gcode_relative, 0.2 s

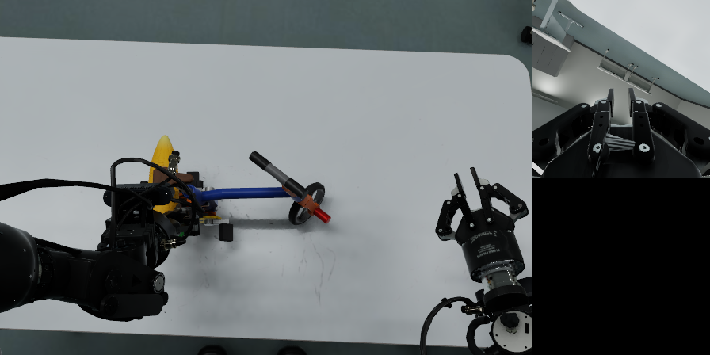R 429 -339 179, 94 7 -33, -22 87 -45, 22. L 386 145 125, 51 1 -86, 3 -100 1, 50. Camera 158 -27 1044, 30 0 -95, 1 -100 0

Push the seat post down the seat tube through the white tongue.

T1 G91 G1 X0.0 Y0.0 Z0.0 A0.0 B0.0 C0.0 S22.8
T2 G91 G1 X-0.4 Y-1.6 Z-2.1 A0.0 B0.0 C0.0 S33.8
